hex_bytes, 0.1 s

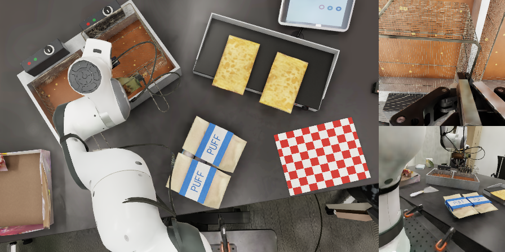R -323 881 306, -22 91 36, -82 3 -57, 5. Camera 1072, -5 99 13, 100 5 0

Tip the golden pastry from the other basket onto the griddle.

83F8068847FD7FE7F1FFC
